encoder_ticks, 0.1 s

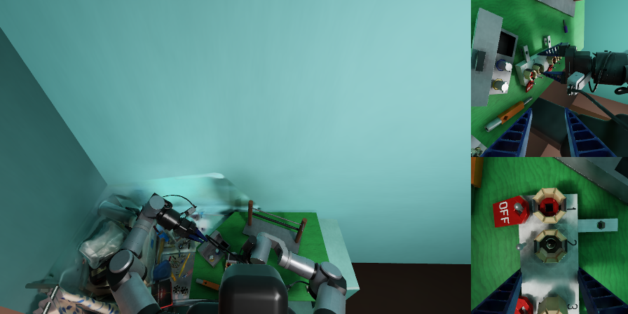R joints -55 -34 51 -107 -60 85 -104, 329 -6 90, 3 34 -94, 100 -9 0, 64. L joints -65 61 -48 -55 133 96 97, 395 178 256, -20 -80 -57, -14 -55 82, 41. Camera -65 0 1267, 71 3 -71, 2 -100 -2
1424,1657,2624,833,1365,3017,866,64,1304,2743,1504,1428,3561,3144,3151,41

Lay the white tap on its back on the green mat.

1422,1655,2620,829,1364,3020,867,76,1303,2743,1505,1428,3561,3144,3151,42
